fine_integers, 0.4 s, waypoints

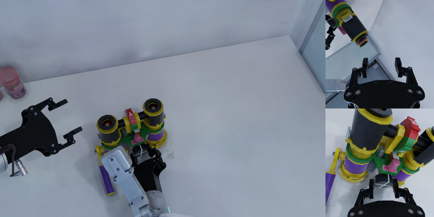R 530 -26 46, 91 -1 -41, 17 -90 41, 36. L 550 104 221, 58 -70 -42, 76 28 58, 50. Camera 205 -3 744, 53 -12 -84, -21 -98 0
52971,-2592,4601,23767,5466,15336,3558,54960,10392,22052,14196,14143,-1142,4952

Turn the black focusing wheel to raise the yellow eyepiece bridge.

52989,-2792,4676,26470,3822,16460,0,54960,10391,22055,14195,14150,-1149,5007
